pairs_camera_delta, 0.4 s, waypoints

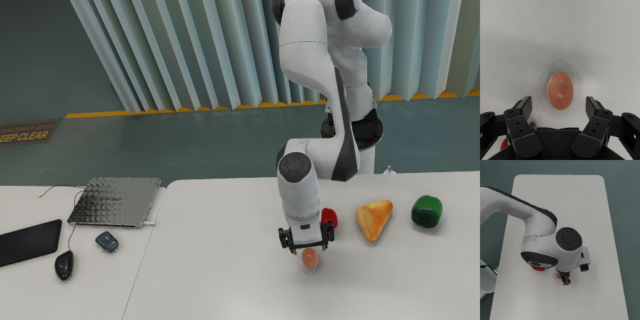R 183 233 1094, 21 67 71, -98 17 13, 68. Camera 1028, -20 -69 -70

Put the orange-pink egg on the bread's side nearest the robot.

position x=+6 y=+43 z=+31 rotation rx=-1.3 ry=-0.6 rz=-0.3 grip=+1
